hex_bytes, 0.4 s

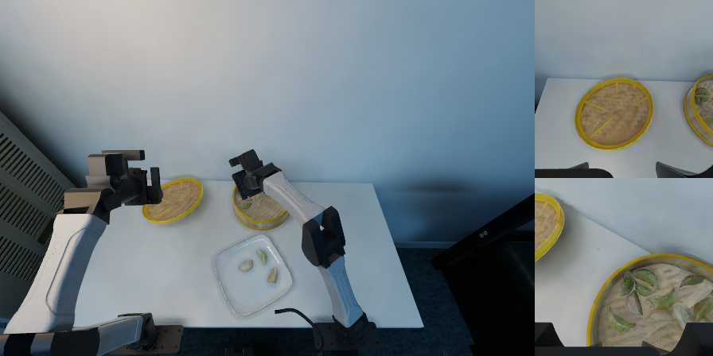R -51 759 535, -33 81 49, 85 3 53, 44. L -341 595 408, -2 67 75, 100 -1 3, 74. Camera 893, 2 77 63, 100 -3 0

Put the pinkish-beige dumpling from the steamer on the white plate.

85D83987383C82877269380080080080080080000E
